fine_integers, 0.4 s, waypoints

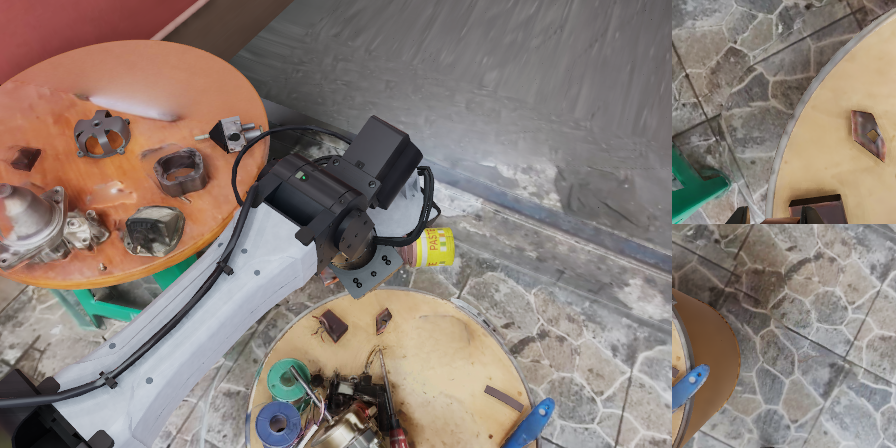R 274 -360 292, 45 0 -90, -1 -100 0, 98. L 422 -19 148, 35 -19 -92, -80 -58 -19, 17. Camera 100 18 705, 55 -1 -83, -2 -100 0
27424,-35965,29229,30560,-100,7190,9820,42193,-1875,14812,27132,-14452,6436,1722

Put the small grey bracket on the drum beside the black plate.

27423,-35954,29231,30564,-91,7192,9820,38842,-14723,7742,26619,-13897,8039,0
